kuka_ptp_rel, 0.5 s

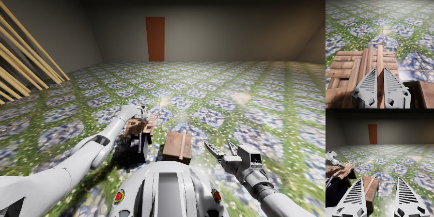R joints -126 4 12 -164 7 -21 7, 334 -277 533, 92 -2 -40, -2 -100 0, 119. L joints 15 18 25 -71 -48 57 24, 728 188 346, 62 -4 -78, -6 -100 0, 23. Base. Camera 40 24 987, 81 0 -59, 0 -100 0

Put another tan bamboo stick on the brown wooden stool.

R: GRIP(118.9)
L: PTP_REL {A1 2.04, A2 -2.97, A3 -4.64, A4 -10.88, A5 -4.72, A6 9.62, A7 10.40}
L: GRIP(12.2)
